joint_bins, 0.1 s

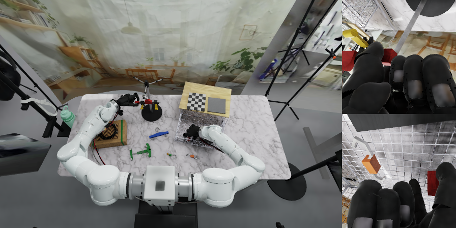R joints -58 -39 29 -83 -65 -31 -1, 425 -168 40, -29 24 -93, -74 -67 6, 38, tips -5 -120 195, 15 -158 194, 11 -119 113, 15 -111 103, 21 -114 97. L joints 37 -35 -24 -72 -6 -23 -5, 580 196 256, -5 -85 -53, 100 -6 0, 15, tips -21 144 197, -16 155 197, -11 118 119, -7 115 105, 2 117 92. Camera -141 -50 1289, 52 2 -85, 2 -100 -1

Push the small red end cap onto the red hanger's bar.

129 125 128 130 128 127 129 104 128 128 128 128 128 128 128 128 128 128 128 128 128 128 128 128 128 128 128 128 128 128 8 128 128 128 128 128 128 128 128 128 128 128 128 128 128 128
